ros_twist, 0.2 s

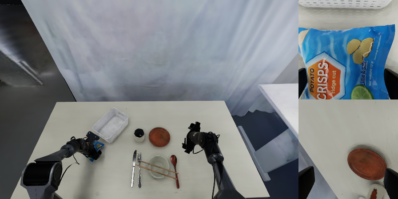R 317 -280 202, 51 8 -85, -80 42 -44, 86. L 324 278 27, 32 -9 -94, -53 -84 -10, 96. Camera -68 -34 955, 66 -4 -75, -3 -100 3

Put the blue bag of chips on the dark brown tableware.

right_twist: {linear: {x: 0.000, y: 0.000, z: 0.000}, angular: {x: 0.00, y: 0.00, z: 0.00}}
right_gripper: {position: 0.086}
left_twist: {linear: {x: -0.001, y: 0.001, z: -0.004}, angular: {x: 0.00, y: 0.00, z: 0.00}}
left_gripper: {position: 0.091}
